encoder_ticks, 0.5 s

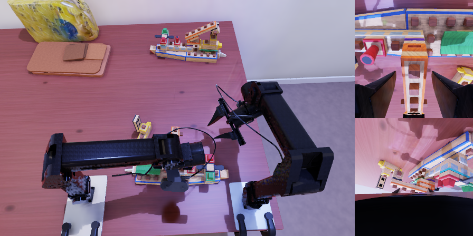R joints 6 86 68 -81 -47 64, 208 -153 165, -19 71 -68, -90 -40 -17, 49. L joints -79 101 86 -70 -14 103, 110 -19 130, 26 -1 -96, 1 100 -1, 49. Camera -110 -43 851, 47 2 -88, 4 -100 0
2119,3027,2826,1123,1515,2781,49,1147,3195,3021,1246,1893,3216,49

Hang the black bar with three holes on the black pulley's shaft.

2185,2983,2773,1278,1516,3042,43,1185,3176,3087,1157,1930,3156,49
